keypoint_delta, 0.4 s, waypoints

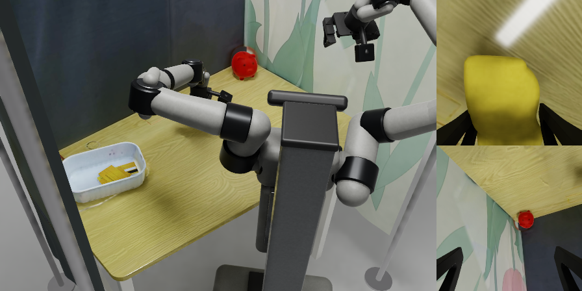R 332 591 1069, -10 87 49, -98 -1 -20, 89. L -63 946 1192, 0 100 0, -19 0 -98, 57. Base. Camera 1031, 0 67 74, 100 0 0

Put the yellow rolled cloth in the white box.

R500500500500500500500500500 L364492420520501518482501487 B500500500
